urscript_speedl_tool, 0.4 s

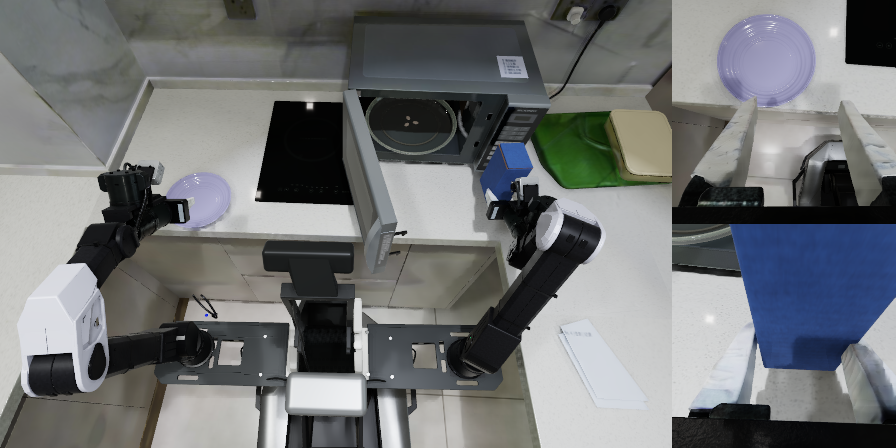R 418 773 527, -2 32 95, 100 1 2, 61. L -371 666 437, 2 67 74, 100 0 -3, 60. Camera 888, -2 87 49, 100 2 0

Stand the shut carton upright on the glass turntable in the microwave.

speedl(in_tool([0.019, -0.116, -0.008, 0.03, -0.01, -0.01]), a=5) # right
rq_move(129) # right
speedl(in_tool([0.000, 0.000, 0.000, 0.00, 0.00, 0.00]), a=5) # left
rq_move(104) # left
